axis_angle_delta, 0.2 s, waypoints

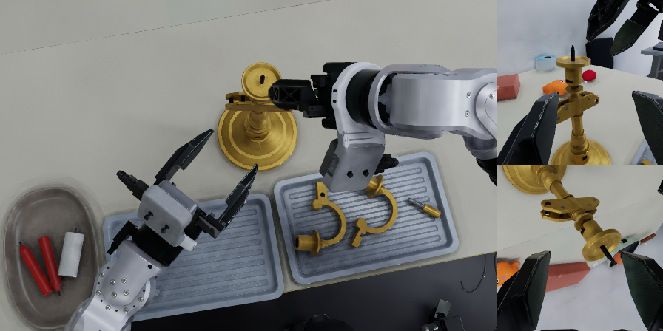R 348 -43 219, 42 44 -79, -2 88 48, 55. L 302 42 191, 65 -76 7, -76 -65 -1, 57. Camera 142 50 822, 22 -4 -97, -19 -98 0

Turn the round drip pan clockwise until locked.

right position: -0.1 -0.7 -0.3; rotation: 0.63 0.64 -0.44 12.7; gripper: 5.6
left position: 0.7 -1.3 0.8; rotation: -0.08 -0.17 0.98 11.3; gripper: 5.8
